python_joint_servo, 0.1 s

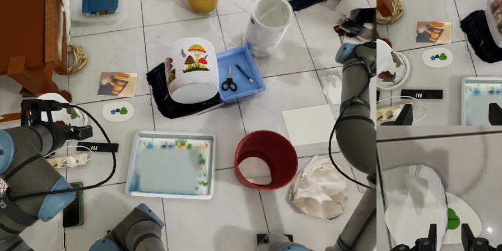R joints -109 -145 -49 -78 90 -26, 729 -704 65, -1 0 -100, 11 -99 0, 32. L joints -46 -55 -109 -86 73 41, 373 369 432, 47 0 -89, -1 -100 0, 88. Camera 147 4 1117, 33 4 -94, 2 -100 -4
right.servo_j([-1.910, -2.523, -0.856, -1.369, 1.576, -0.454])
right.gripper.move(0.032)
left.servo_j([-0.796, -0.954, -1.908, -1.503, 1.268, 0.719])
left.gripper.move(0.088)

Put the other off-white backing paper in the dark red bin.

right.servo_j([-1.910, -2.526, -0.865, -1.357, 1.575, -0.455])
